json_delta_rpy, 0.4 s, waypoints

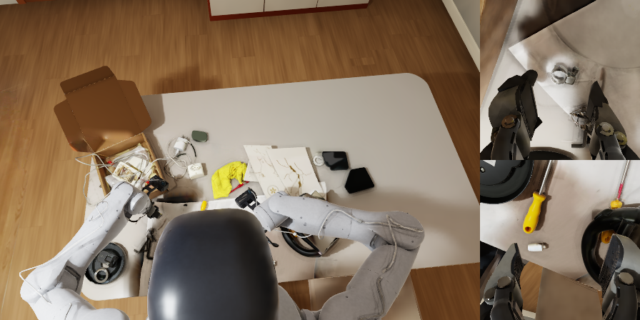R 311 -133 145, 7 5 -100, 58 -82 0, 80. L 410 293 38, 7 -5 -100, -58 -81 0, 45. Camera 74 -46 1225, 41 -1 -91, -6 -100 -2

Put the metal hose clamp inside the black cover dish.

{"right": {"position": {"x": -0.1, "y": 0.2, "z": 0.2}, "rotation": {"roll": 0.0, "pitch": 0.0, "yaw": 0.1}}, "left": {"position": {"x": 1.3, "y": -1.0, "z": -26.2}, "rotation": {"roll": 0.6, "pitch": 0.5, "yaw": 0.0}, "grip": 0.34}}
